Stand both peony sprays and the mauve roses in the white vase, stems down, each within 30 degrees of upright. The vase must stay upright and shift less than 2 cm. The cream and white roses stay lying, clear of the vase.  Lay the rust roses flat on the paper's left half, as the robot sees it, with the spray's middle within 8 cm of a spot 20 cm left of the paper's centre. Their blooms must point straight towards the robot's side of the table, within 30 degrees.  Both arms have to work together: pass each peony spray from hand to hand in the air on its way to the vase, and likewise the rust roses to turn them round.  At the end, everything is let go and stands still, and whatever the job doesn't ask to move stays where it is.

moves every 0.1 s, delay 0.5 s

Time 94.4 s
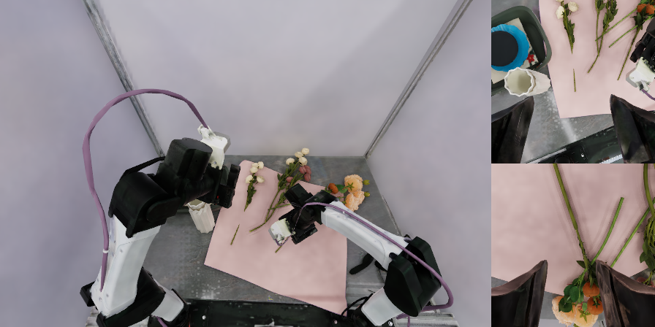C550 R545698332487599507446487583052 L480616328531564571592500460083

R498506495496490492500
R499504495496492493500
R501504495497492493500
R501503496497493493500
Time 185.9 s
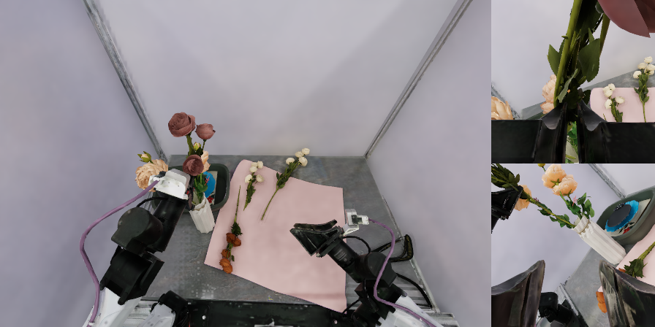C550 R533646313432477570533575557059 L463614335528487595594524475006

L497518509506496496494
L495524511504495496494
L491523512503495494494
L489521512502495494494
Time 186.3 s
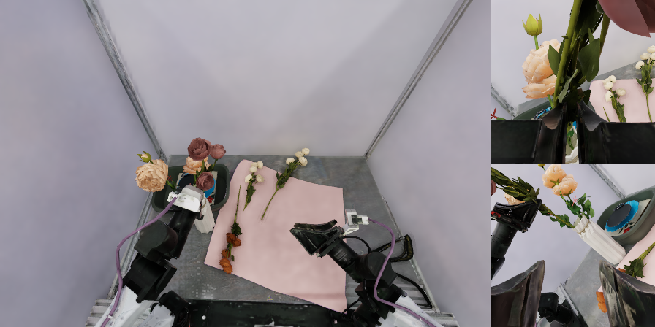C550 R533646313432477570533575557059 L465627337527486595594526477006

L484524514500494493494
L483527514499494492494
L485527512498495493494
L487529511496497493494
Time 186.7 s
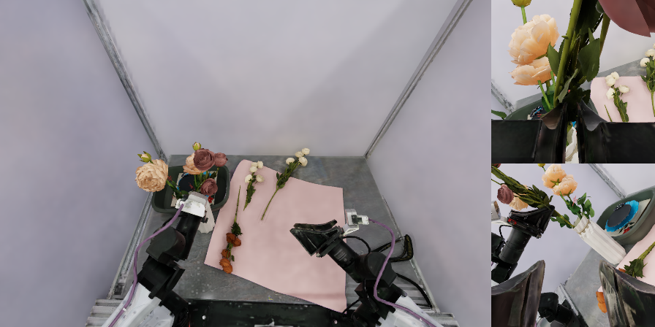C550 R533646313432477570533575557059 L465638339524485596595525480006

L489526509496498493494
L491521508497498494495
L495514506498499495495
L500507504499500496495
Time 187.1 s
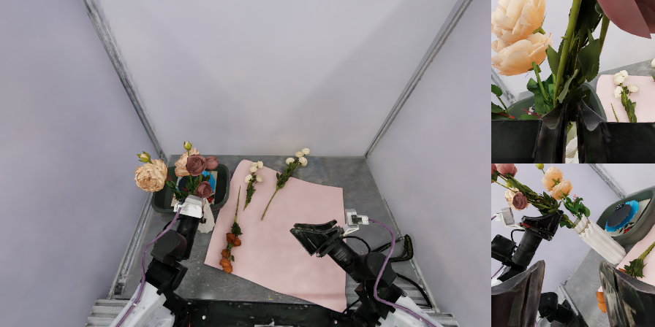C550 R533646313432477570533575557059 L459646342515485598597520488006

L501501503501500496495
L501499503501500497495
L501499503
L501499503501500497531
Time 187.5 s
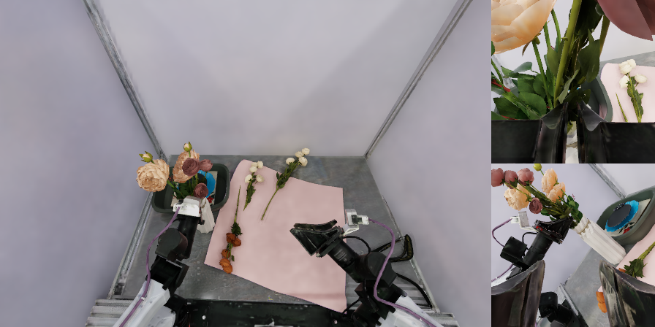C550 R533646313432477570533575557059 L456655345512490599598517490006

L501499502501500497531
L501498502501501498526
hold
hold
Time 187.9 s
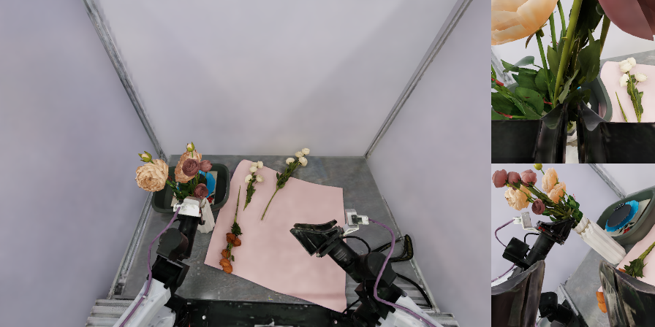C550 R533646313432477570533575557059 L456655345512490599598516490006

L500502501
L500502500
L500500497
L501497493499501500500
